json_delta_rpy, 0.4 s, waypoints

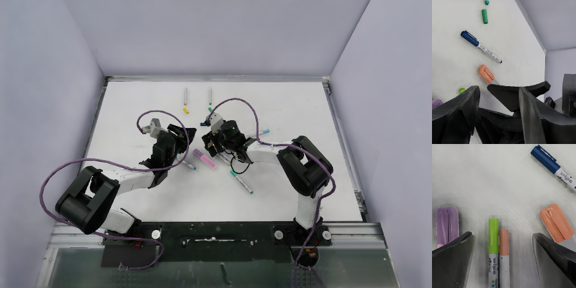R 368 21 47, 58 59 -56, 71 -70 0, 61. L 354 111 130, 93 -23 -28, 13 -49 86, 46. Camera -164 13 954, 50 -1 -87, 0 -100 1

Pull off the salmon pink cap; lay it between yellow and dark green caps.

{"right": {"position": {"x": 0.0, "y": -6.0, "z": -10.0}, "rotation": {"roll": 0.1, "pitch": -0.3, "yaw": -0.8}, "grip": 0.23}, "left": {"position": {"x": 0.3, "y": 0.8, "z": 0.6}, "rotation": {"roll": 0.0, "pitch": 0.0, "yaw": 0.1}, "grip": 0.51}}
